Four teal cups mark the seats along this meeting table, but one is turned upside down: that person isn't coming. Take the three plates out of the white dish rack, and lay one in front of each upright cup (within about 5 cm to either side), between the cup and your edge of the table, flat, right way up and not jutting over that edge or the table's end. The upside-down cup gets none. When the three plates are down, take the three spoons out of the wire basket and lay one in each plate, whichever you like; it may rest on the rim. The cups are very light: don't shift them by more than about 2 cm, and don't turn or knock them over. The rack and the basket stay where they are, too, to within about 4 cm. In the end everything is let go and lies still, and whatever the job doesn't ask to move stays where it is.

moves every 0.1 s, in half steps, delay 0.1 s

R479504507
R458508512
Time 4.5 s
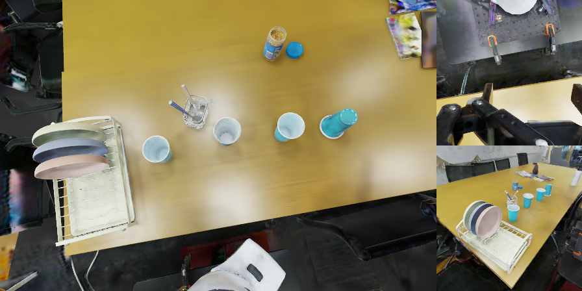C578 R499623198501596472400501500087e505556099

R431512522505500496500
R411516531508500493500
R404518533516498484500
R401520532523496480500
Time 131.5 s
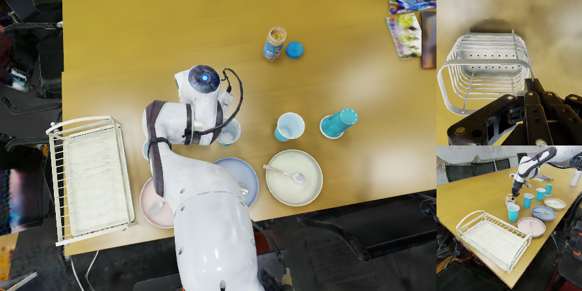C578 R471692316477597512459501409003e500580202

R500506477
R499504484
R499504490
R499504496
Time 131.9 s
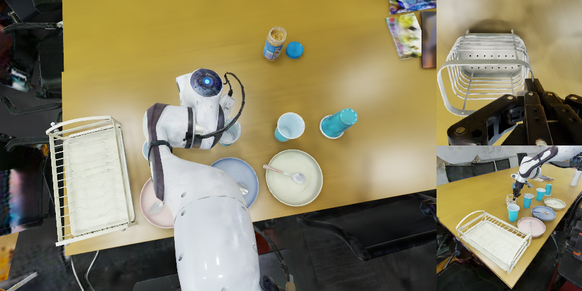C578 R471692313477597511458500409003e500579200

R498504501
R498504501
R498504501
R498504501
R498504501
R498504501
R499504503
R499504503
R499504503
R499504503498500501527
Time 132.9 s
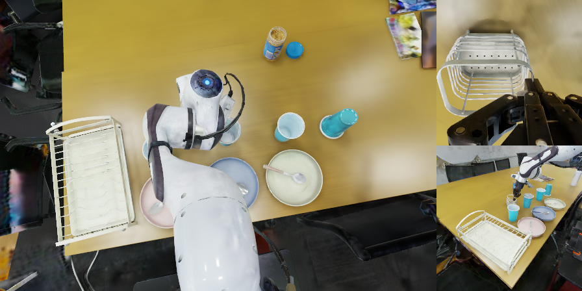C578 R471692313477597511458500409003e500579200

R499504503498500501527
R499502503500500500525
R499490511502500499516
R503464514504500499507
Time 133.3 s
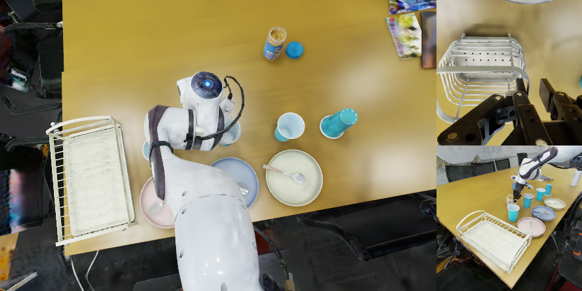C578 R471695311476597508458498409030e500579201

R505444513
R508416504
R510394492
R512368481500500500529
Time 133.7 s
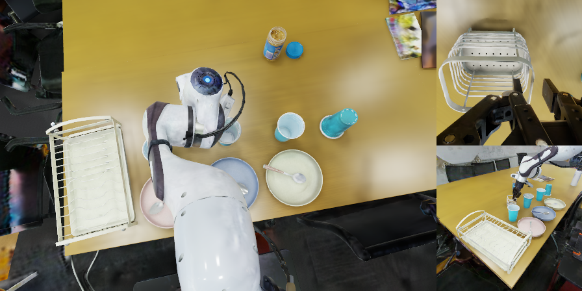C578 R471688313476597510459499409030e500577199

R516350471500500500529
R515352465500502500540
R513360459499502498537
R509384459499502498529
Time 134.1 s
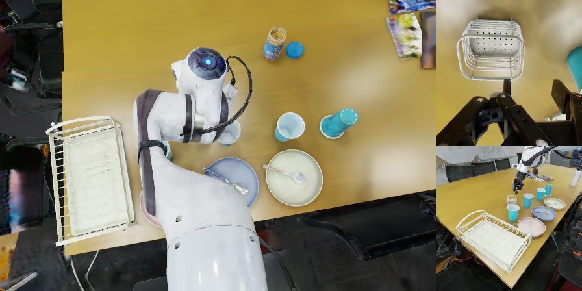C578 R472668312476596510460500408060e500570192

R507406459499504498520
R505442466499504498511
R505470473497506499500
R507488478497506499500
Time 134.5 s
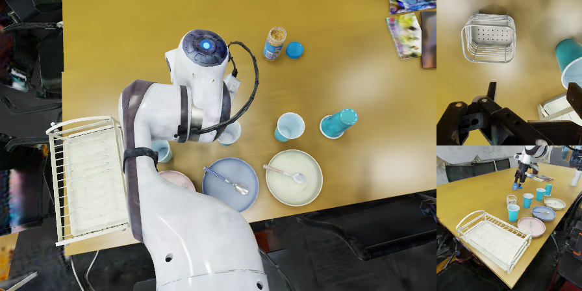C578 R472657309476597510461500408080e500565187

R507494483498506501500
R507494485498506501500
R506490485500506500500
R504490488
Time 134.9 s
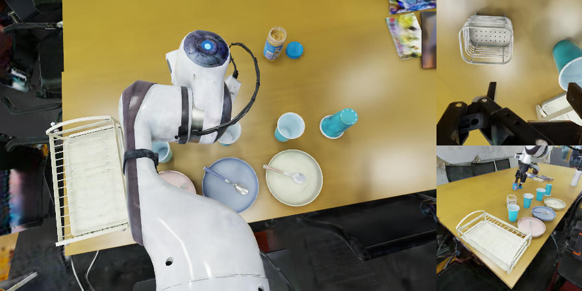C578 R473658308476597510460499408080e501564186

R501490489
R498492494
hold
hold
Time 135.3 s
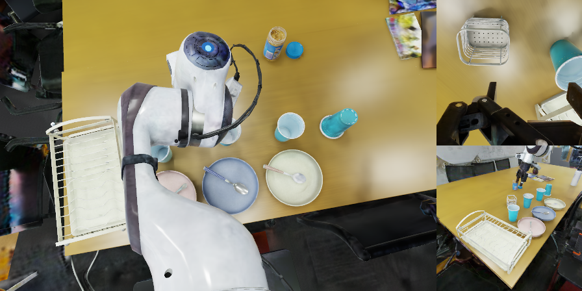C578 R473656306476597510459499409080e501563185

R502504506
R503504508
R501504508
R501502508
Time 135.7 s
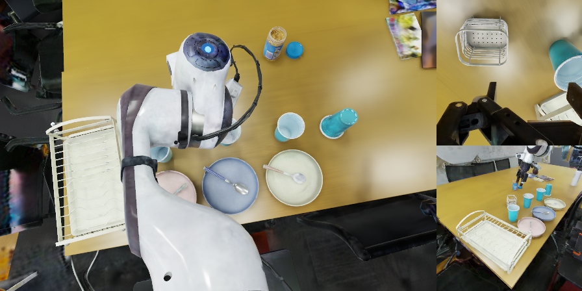C578 R473656306476597510459499409080e501563184

R498502507
R499502504
R499504504
R499504504
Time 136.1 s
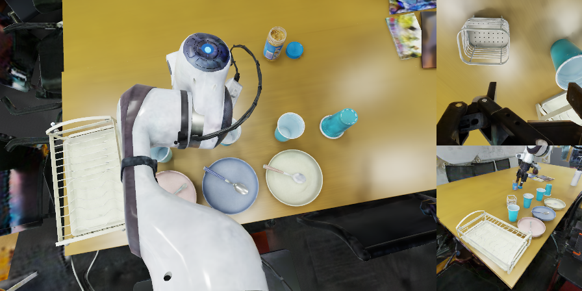C578 R473656306476597511458500409080e501563184

R499504504
R501504504
R501504504
hold
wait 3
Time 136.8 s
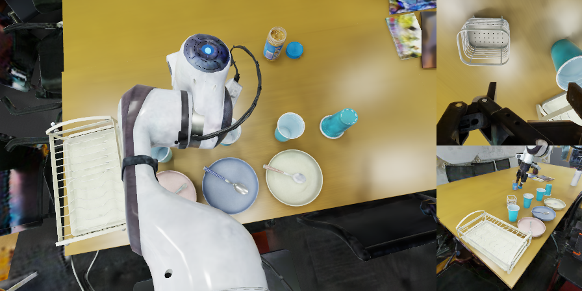C578 R473657306476597511458500409080e501563184

hold
hold
hold
hold
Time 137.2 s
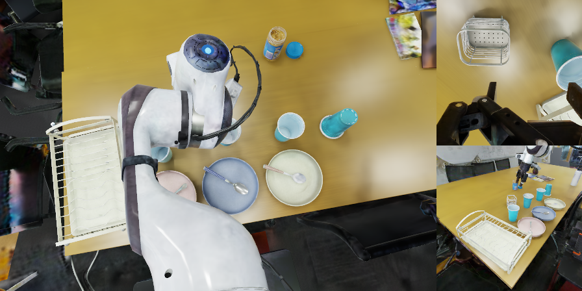C578 R473657306476597511458500409080e501563184

done
